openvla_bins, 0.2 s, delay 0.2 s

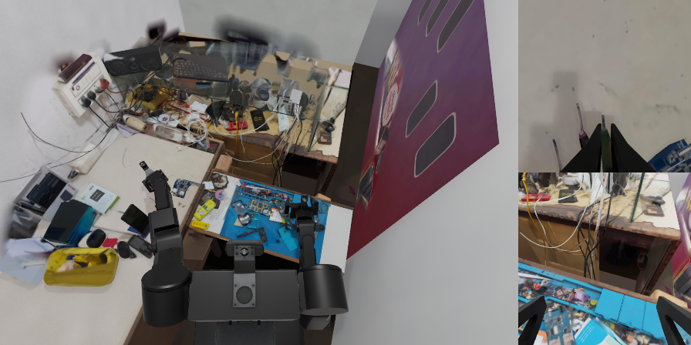R 182 119 1284, -3 -61 80, 100 -1 2, 99. L -511 50 1401, -34 13 93, 74 -57 35, 8. Camera 1314, 2 -49 -87

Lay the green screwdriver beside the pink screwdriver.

128 128 128 128 128 128 253 128 133 135 127 128 128 0
